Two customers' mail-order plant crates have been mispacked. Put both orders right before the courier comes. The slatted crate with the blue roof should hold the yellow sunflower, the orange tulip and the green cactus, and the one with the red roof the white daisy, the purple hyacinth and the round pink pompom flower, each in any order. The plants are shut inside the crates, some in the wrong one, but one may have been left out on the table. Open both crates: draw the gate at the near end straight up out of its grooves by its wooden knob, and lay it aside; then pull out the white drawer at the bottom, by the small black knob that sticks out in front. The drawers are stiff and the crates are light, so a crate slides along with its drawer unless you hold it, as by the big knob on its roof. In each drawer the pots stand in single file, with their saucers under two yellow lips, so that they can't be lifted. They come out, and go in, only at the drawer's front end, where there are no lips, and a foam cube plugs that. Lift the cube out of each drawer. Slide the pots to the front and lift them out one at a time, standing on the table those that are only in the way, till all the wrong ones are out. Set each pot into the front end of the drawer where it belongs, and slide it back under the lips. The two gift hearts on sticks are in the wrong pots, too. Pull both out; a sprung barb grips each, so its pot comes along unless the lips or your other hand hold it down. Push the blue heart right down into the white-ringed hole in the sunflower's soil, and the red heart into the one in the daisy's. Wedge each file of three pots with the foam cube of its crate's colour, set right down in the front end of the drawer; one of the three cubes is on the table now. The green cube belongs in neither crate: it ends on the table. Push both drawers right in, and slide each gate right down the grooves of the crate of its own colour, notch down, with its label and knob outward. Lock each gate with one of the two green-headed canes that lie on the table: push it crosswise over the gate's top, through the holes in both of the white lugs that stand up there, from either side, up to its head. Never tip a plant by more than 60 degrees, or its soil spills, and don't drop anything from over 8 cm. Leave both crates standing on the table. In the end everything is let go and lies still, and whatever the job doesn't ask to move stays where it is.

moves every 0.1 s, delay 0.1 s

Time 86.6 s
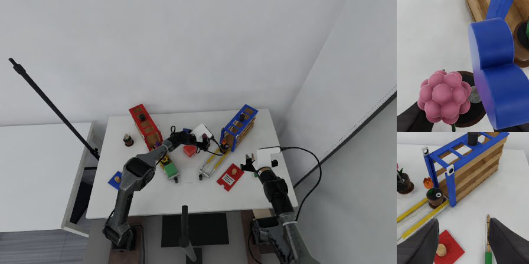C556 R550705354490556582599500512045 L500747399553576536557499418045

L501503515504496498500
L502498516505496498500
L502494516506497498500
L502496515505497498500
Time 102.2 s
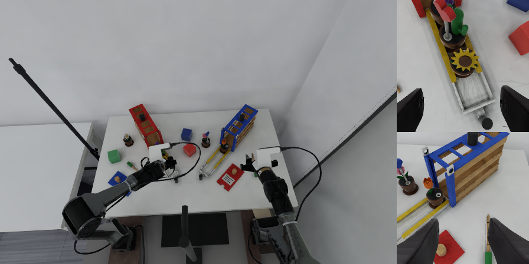C556 R550705354490556582599500512045 L449727355496584553598492520070

L499509503501501508500
L494508504500501508500
L493509504500501508500
L492509504500501508500
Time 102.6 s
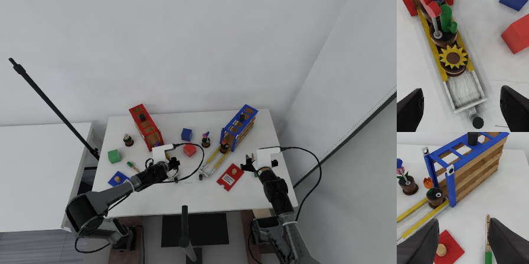C556 R550705354490556582599500512045 L452727355496584554598492519070

L492508504500501508500
L493507503500500507500
L494505501500500505500
L495503500500499503500
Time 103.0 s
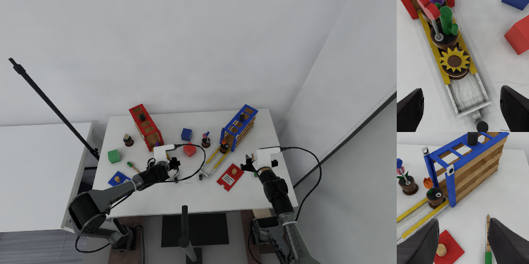C556 R550705354490556582599500512045 L451729356493583555598496518070

L496501499
L497501498
L498501498
hold
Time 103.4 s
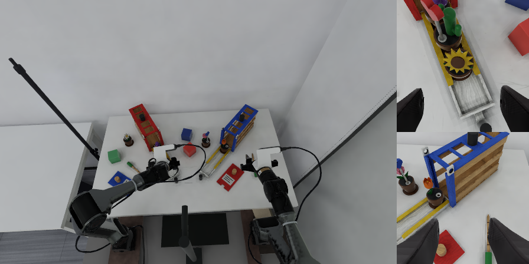C556 R550705354490556582599500512045 L451729356492583555598498518070

hold
hold
L498507504500500500495
L496514509500500500495
L495524517
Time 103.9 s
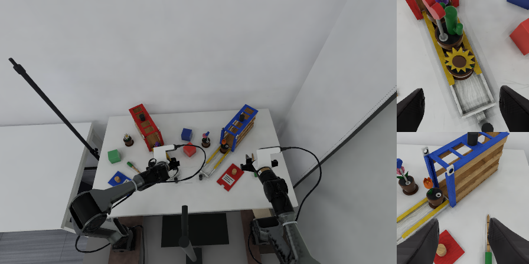C556 R550705354490556582599500512045 L450730356491583555598499518068

L496532523
L497534524
L498533523
L499526520
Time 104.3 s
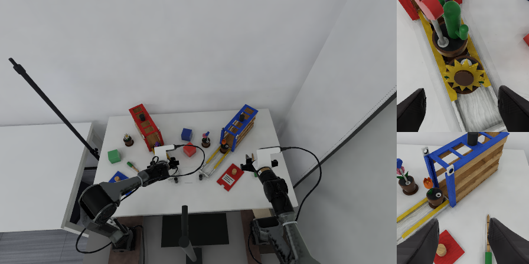C556 R550705354490556582599500512045 L448740363490583554598500518066

L499521516
L498515513
L498513511
L498507507
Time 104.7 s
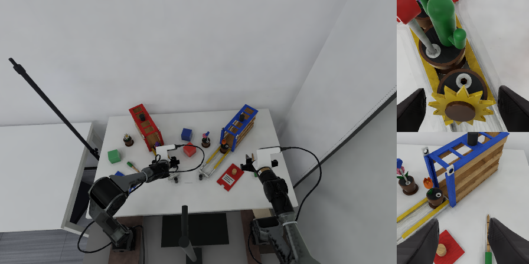C556 R550705354490556582599500512045 L448748368491583555599499517066

L499502504
L499498502
L499498501
L499497501
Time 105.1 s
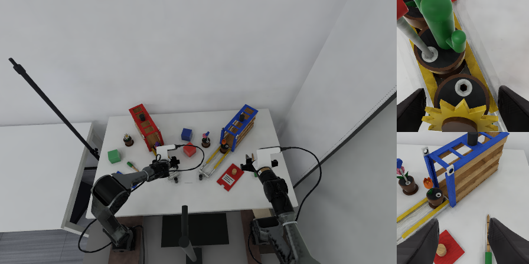C556 R550705354490556582599500512045 L448750369491583555599499517066

L499497501
L499497501
L499498500
L500498500
L501498500
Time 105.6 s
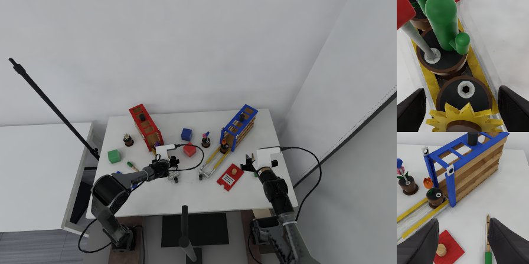C556 R550705354490556582599500512045 L447750369491583555598499517066

L501498499
hold
hold
hold
hold
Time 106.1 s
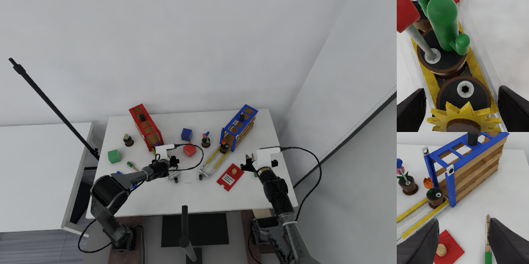C556 R550705354490556582599500512045 L447749369492583555598498518066

hold
L499500500499499501476
L499500500500499501476
L499500501500500501488
L499499502
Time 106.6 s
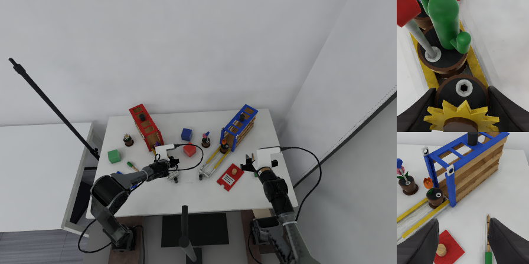C556 R550705354490556582599500512045 L447749369492584554598498519045

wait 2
L504500494
L509500487
L514500478
L516500473
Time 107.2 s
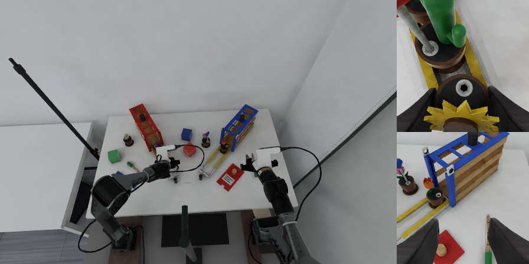C556 R550705354490556582599500512045 L449749367491584554598499519045

L513500475
L510500479
L505500487
L501501493
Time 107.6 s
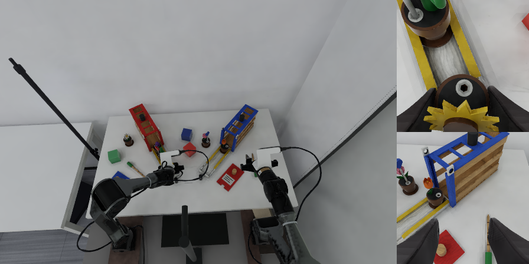C556 R550705354490556582599500512045 L454749360491583554598498519045

L498501496
L498501497
L498501498
L499501498
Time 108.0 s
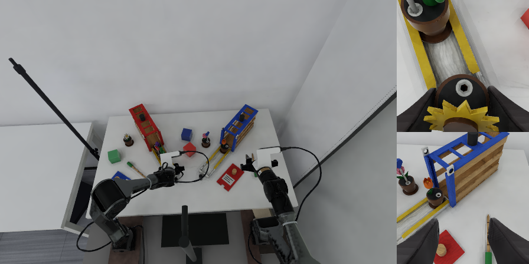C556 R550705354490556582599500512045 L454749359491583554598498520045

L499500498
hold
hold
hold
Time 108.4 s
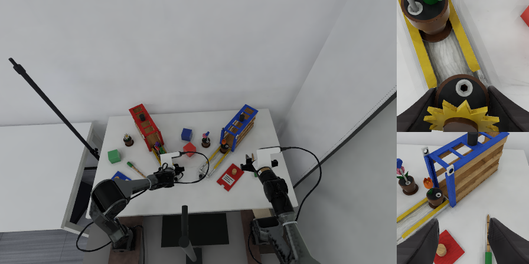C556 R550705354490556582599500512045 L454749359491583555598498519045

hold
L500491500501500498500
L500482500503500496500
L505473500505503493500
L509468500505505492500
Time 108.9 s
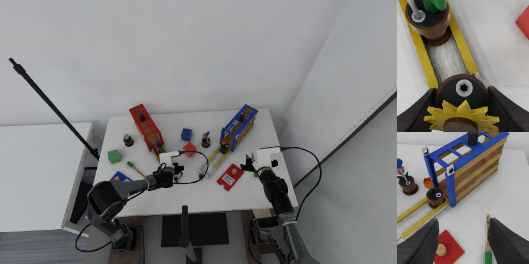C556 R550705354490556582599500512045 L454745359493582557598495518045

L533478498502518495500
L555488497499529498500
L577492497499539499500
L588491497501544499500
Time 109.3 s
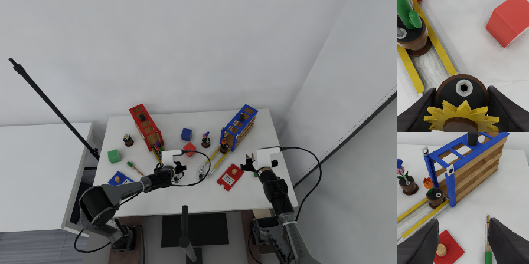C556 R550705354490556582599500512045 L462739359505581559600493500045

L590488496505545498500
L591484495507544497500
L580483496507537495500
L569484497506531494500
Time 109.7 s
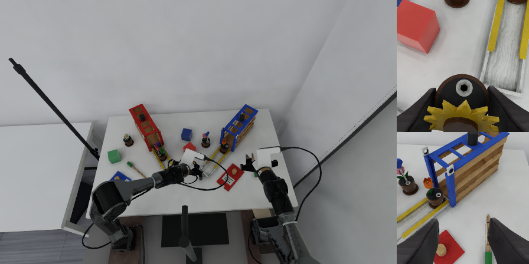C556 R550705354490556582599500512045 L486738359527581552589499455045

L551494502503520494500
L540503507501513494500
L530506509500506494500
L524505511500503493500
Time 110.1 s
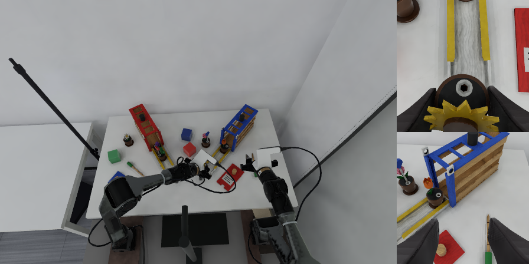C556 R550705354490556582599500512045 L497742359534583544577503436045

L521496510501501491500
L520489508501501490500
L519486507501500489500
L518486506502500490500
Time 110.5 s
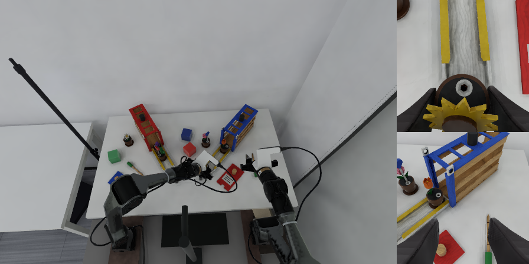C556 R550705354490556582599500512045 L498745360533585542575504434045

L517486507502500490500
L517486507502499490500
L516487506502500491500
L513488504502500492500
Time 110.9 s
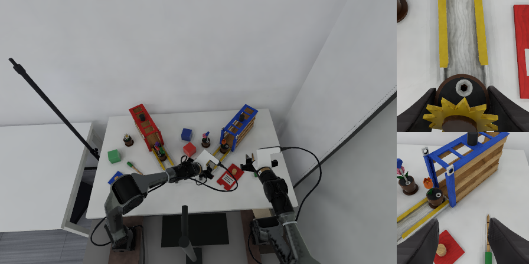C556 R550705354490556582599500512045 L500745360535584542575502434045

L508491503501500494500
L504494502501500497500
L502496501
L501497500
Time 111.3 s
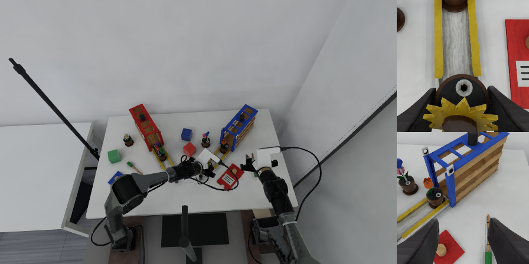C556 R550705354490556582599500512045 L502743361539581543576498435045

L500497500
L500497501
L500497500
L500498500
hold
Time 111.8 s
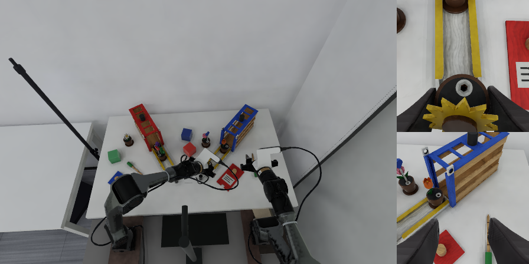C556 R550705354490556582599500512045 L502743361539581543576498435045

hold
hold
hold
L500503502
L500506503499500501500
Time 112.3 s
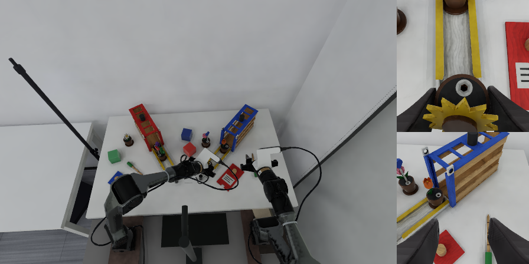C556 R550705354490556582599500512045 L502742362540581544576498435045

L501509504
L501511504
L500511502
L501509500
L501510499498499502500
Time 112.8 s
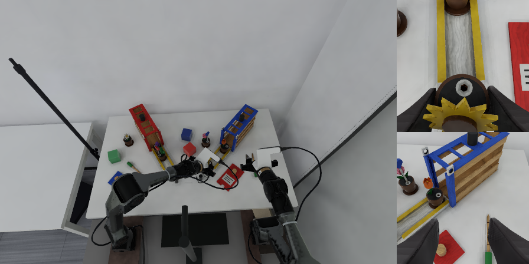C556 R550705354490556582599500512045 L502744363539581544575499434045

L501514500498499502500
L501517500497499503500
L500518499497500503500
L500514499498500503500
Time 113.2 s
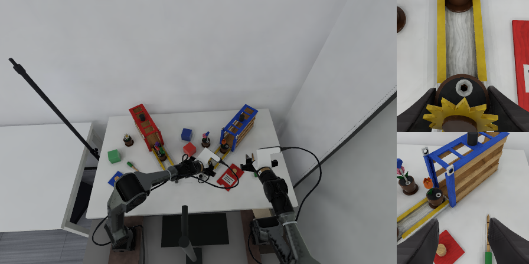C556 R550705354490556582599500512045 L502746363538582543576499435045

L500510498
L500507499
L500506498
L499506498
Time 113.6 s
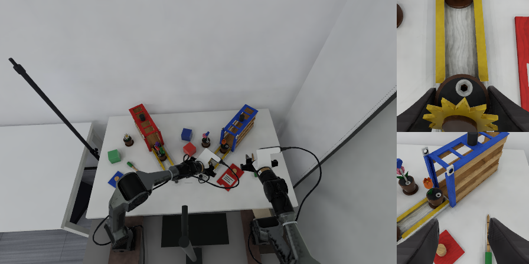C556 R550705354490556582599500512045 L503748364537582543576499435045

L499506498
L499505498
L499503498
L500502498
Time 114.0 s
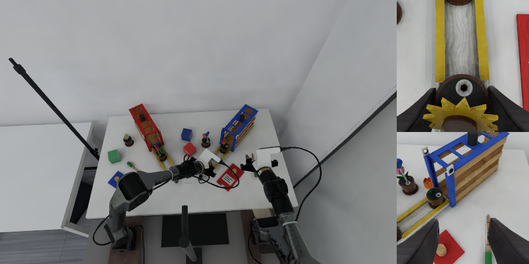C556 R550705354490556582599500512045 L502749363537583542576499436045

hold
hold
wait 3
L503501504
L506502507
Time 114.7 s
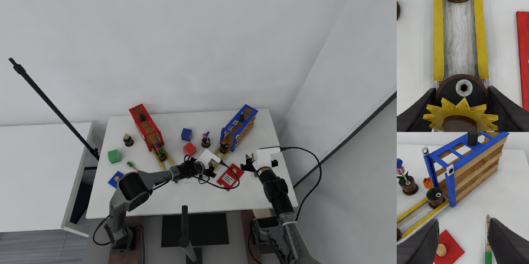C556 R550705354490556582599500512045 L503749363536583542576499435045

L511501513
L514500518
L516499521
L516499522
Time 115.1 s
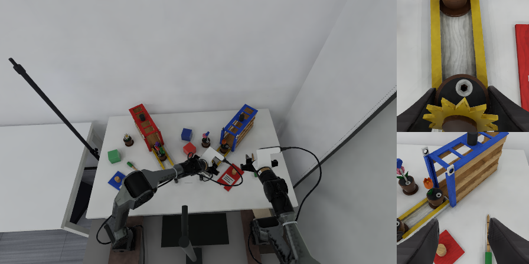C556 R550705354490556582599500512045 L507749367537583542575500434045

L514499520
L512499518
L509499515
L507499513
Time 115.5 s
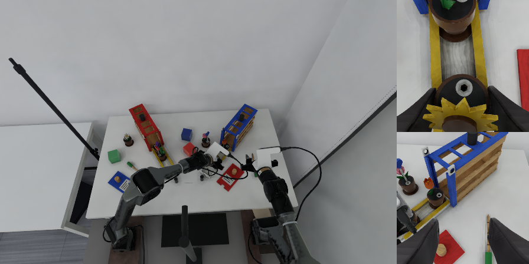C556 R550705354490556582599500512045 L513749374536583542575500434045

L503499508
L500500505
L498500502
L497499502
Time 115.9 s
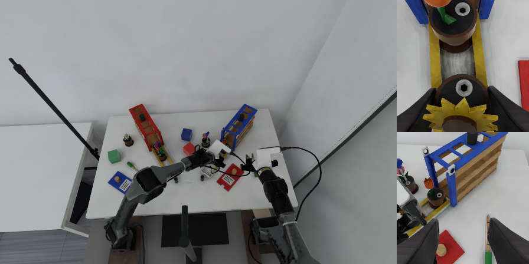C556 R550705354490556582599500512045 L515749376536583542575500434045

L497500502
L497500502
L497500502
L497500501
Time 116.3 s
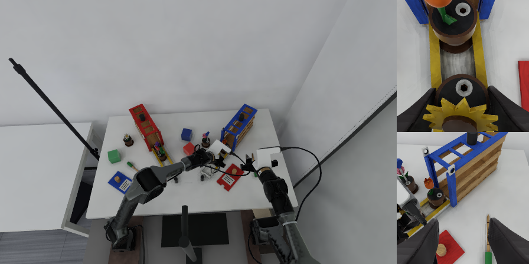C556 R550705354490556582599500512045 L515749376537583541575500434045

L498500501
L498500501
L498500501
L498500501
hold
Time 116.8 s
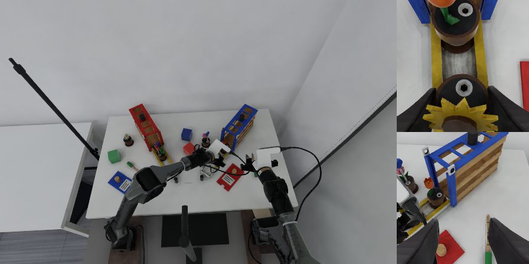C556 R550705354490556582599500512045 L514749376536583542576499435045

L500500498
L501500498
L501500498
L501500498
hold
L500500499500500500521
L500500499500500500521
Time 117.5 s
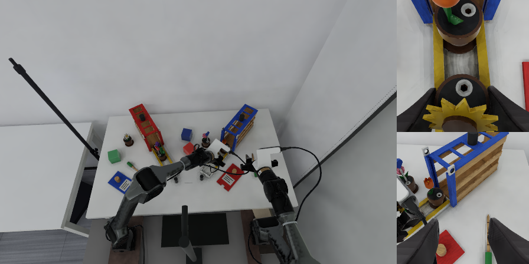C556 R550705354490556582599500512045 L514749377536583542576499435049

L500499500501500499512
L501497501
L502497501
L503495502
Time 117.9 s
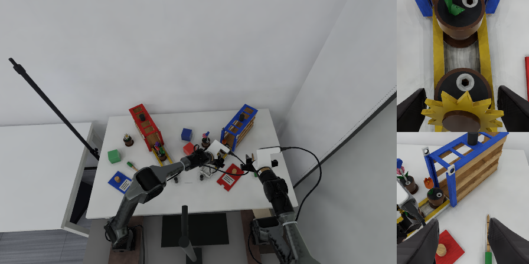C556 R550705354490556582599500512045 L513751376535584541576499435065

L499488497
L496481492
L489470485
L484462479
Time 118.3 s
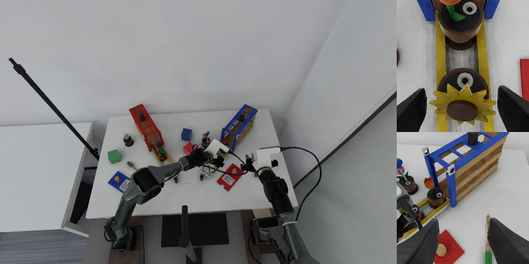C556 R550705354490556582599500512045 L512746375537583542577498436065

L470466476497499496500
L458472476494497491500
L447487482495492483500
L441496490497486477500
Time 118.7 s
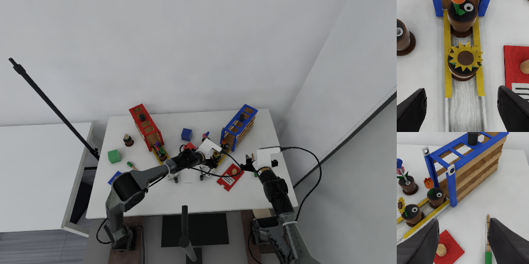C556 R550705354490556582599500512045 L502734367542581541577492437065

L439502497504479478500
L438503502510475481500
L444504505512475488500
L455506506509480496500
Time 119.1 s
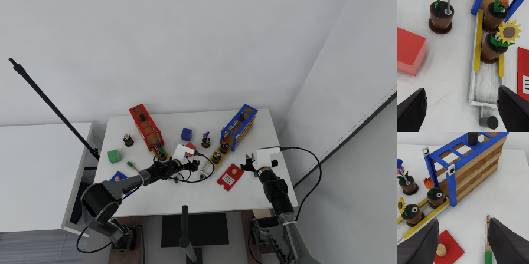C556 R550705354490556582599500512045 L481732363550567555585475453065

L446510508509477503500
L434515506509474509500
L424519503509471513500
L431519500506474516500
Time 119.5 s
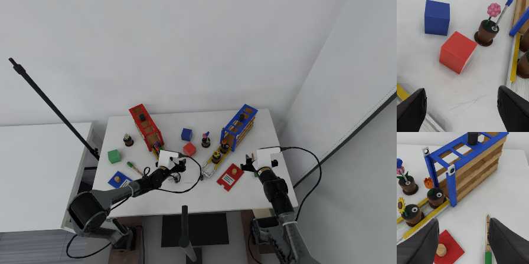C556 R550705354490556582599500512045 L463732363534559574594478475065

L440518497504478518500
L457517495501484516500
L469516494499490515500
L483515496498495511500
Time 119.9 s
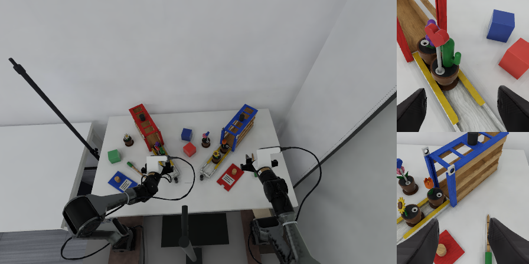C556 R550705354490556582599500512045 L445733362506556583600491499065

L493515497497499509500
L498515498497501507500
L500515499497502506500
L501514499497503506500
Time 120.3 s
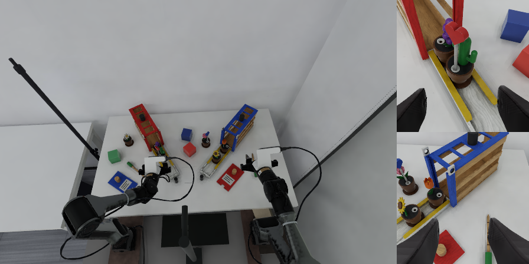C556 R550705354490556582599500512045 L442733361501556583600494503065

L501514499497503506500
L501513499498503506500
L501510499498502505500
L501505500499502503500
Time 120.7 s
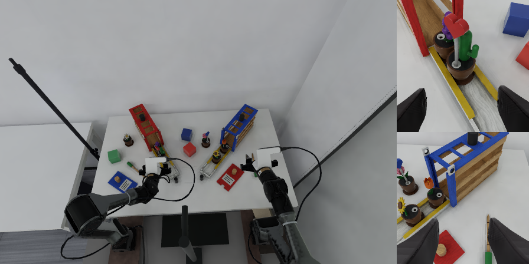C556 R550705354490556582599500512045 L442735361500558582600497502065

hold
hold
hold
hold
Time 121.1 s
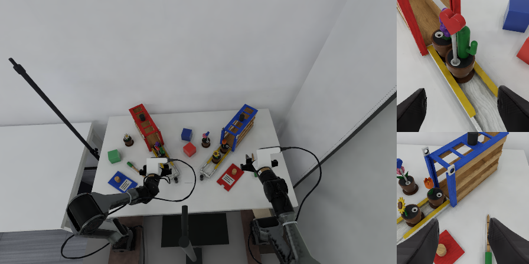C556 R550705354490556582599500512045 L442736361500558581600500500065

L499504507
L498508513
L500514524500499499500
L502517533
L504517537502499497500
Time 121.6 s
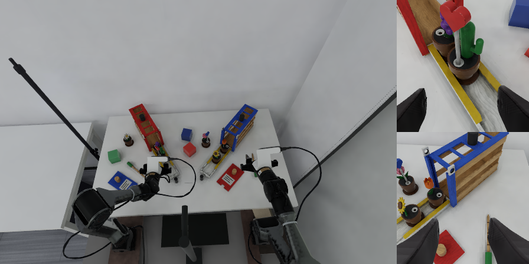C556 R550705354490556582599500512045 L440741365499560580600502500065

L505516537503499497500
L504511532503499497500
L503506528503499497500
L501500524504498496500
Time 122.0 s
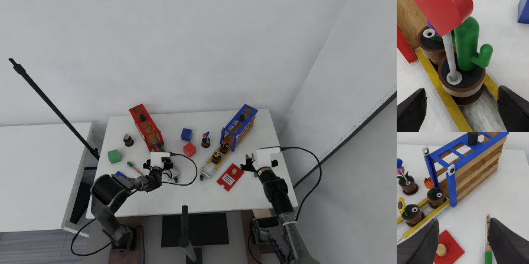C556 R550705354490556582599500512045 L441749374499561579600502499065

L501498521504498496500
L501494515504498496500
L501490511504497497500
L500489508504497497500
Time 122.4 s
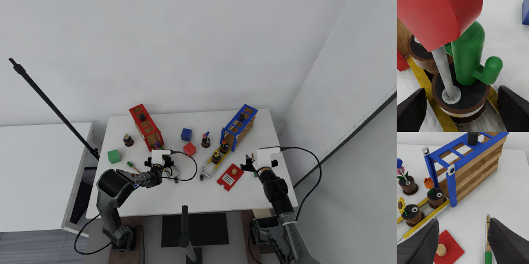C556 R550705354490556582599500512045 L441752379500561579600501498065

L499489506504497497500
L498489506503497497500
L498489506503497498500
L499489505503497498500
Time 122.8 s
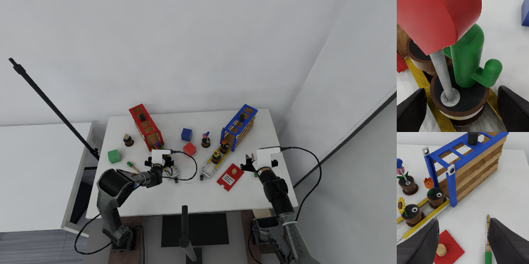C556 R550705354490556582599500512045 L441752379501560580600501499065

L499491504503498498500
L499492503503498498500
L499494503
L500496502
